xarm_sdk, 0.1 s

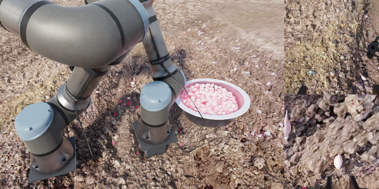R 477 -7 107, -12 -22 -97, 87 -50 0, 27. L 372 265 532, 47 -1 -88, 0 -100 1, 88. Camera -505 9 753, 75 -25 -61, -31 -95 0
right.set_servo_cartesian([477.3, -7.3, 106.5, 179.7, 14.8, 60.2])
right.set_gripper_position(259)
left.set_servo_cartesian([371.9, 264.6, 532.1, 179.4, -28.3, 0.2])
left.set_gripper_position(850)

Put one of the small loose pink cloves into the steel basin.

right.set_servo_cartesian([478.1, -9.9, 95.0, 186.8, 15.1, 60.7])
right.set_gripper_position(256)
